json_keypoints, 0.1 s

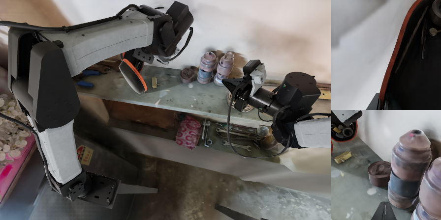R 389 -66 101, 52 83 -19, 85 -53 -1, 0. L 461 239 158, 50 71 -50, -84 23 -50, 5. Camera 54 -3 554, 41 20 -89, 23 -97 -11
{"right": {"points": [326.7, -166.6, 123.8, 380.5, -61.1, 101.6, 397.4, -71.7, 101.4]}, "left": {"points": [401.6, 153.5, 217.9, 450.6, 241.8, 151.7, 471.8, 235.8, 164.4]}}

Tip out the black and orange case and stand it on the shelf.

{"right": {"points": [326.9, -164.5, 122.0, 379.5, -58.5, 99.8, 396.6, -68.9, 99.6]}, "left": {"points": [397.7, 150.7, 201.8, 448.2, 250.6, 157.3, 464.7, 244.4, 166.7]}}
